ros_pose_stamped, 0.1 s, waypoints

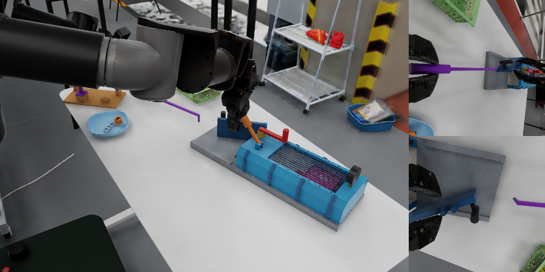R 622 -98 86, 27 23 -93, 81 47 36, 32. L 462 229 71, 33 -76 -56, -92 -40 0, 17. Camera 63 -853 722, 40 70 -59, 87 -50 0
right_pose: {position: {x: 0.6223, y: -0.0976, z: 0.0857}, orientation: {x: 0.485, y: 0.855, z: 0.172, w: 0.063}}
right_gripper: {position: 0.0321}
left_pose: {position: {x: 0.4625, y: 0.2290, z: 0.0710}, orientation: {x: 0.740, y: -0.483, z: 0.391, w: 0.257}}
left_gripper: {position: 0.0170}

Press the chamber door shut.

right_pose: {position: {x: 0.6162, y: -0.1134, z: 0.0878}, orientation: {x: 0.439, y: 0.884, z: 0.143, w: 0.070}}
right_gripper: {position: 0.0319}
left_pose: {position: {x: 0.4624, y: 0.2286, z: 0.0709}, orientation: {x: 0.739, y: -0.488, z: 0.387, w: 0.256}}
left_gripper: {position: 0.0000}
